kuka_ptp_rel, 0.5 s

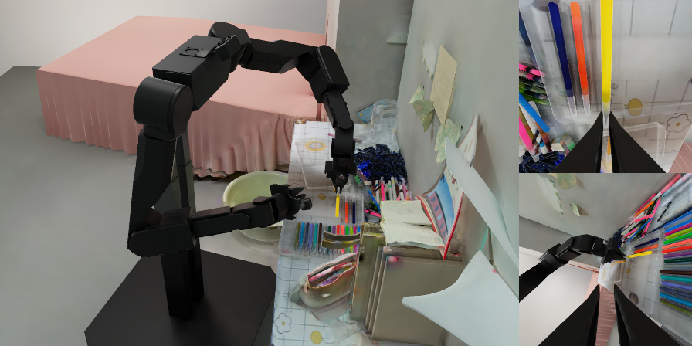R joints 6 15 20 -110 -80 1 46, 431 -12 166, 40 91 -13, 31 -27 -91, 19. L joints 65 -42 -103 87 56 -24 -54, 507 205 42, 1 -6 -100, -98 -18 0, 8. Torso joints 60. Base. Camera 716 -1203 1067, -27 78 -56, 94 33 0

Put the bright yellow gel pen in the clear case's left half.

R: GRIP(19.0)
L: PTP_REL {A1 -1.34, A2 1.24, A3 -0.37, A4 -2.15, A5 -1.12, A6 0.08, A7 1.50}
L: GRIP(0.0)
